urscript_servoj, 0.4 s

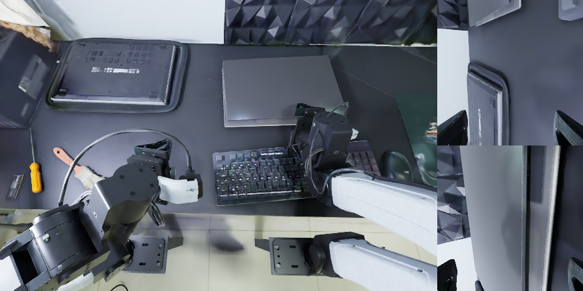R joints 6 80 15 34 8 91, 339 -217 65, 86 -5 -51, -52 -3 -86, 84. L joints -49 31 21 -29 -27 60, 201 111 141, 79 -23 -56, -58 0 -82, 67. Camera 49 -1 571, 39 1 -92, 1 -100 0
servoj([0.1070, 1.4012, 0.2613, 0.5959, 0.1397, 1.5935]) # right
rq_move(36) # right
servoj([-0.8578, 0.5493, 0.3751, -0.5069, -0.4685, 1.0504]) # left
rq_move(81) # left

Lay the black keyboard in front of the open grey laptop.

servoj([0.1454, 1.4144, 0.2773, 0.6941, 0.1002, 1.6172]) # right
rq_move(35) # right
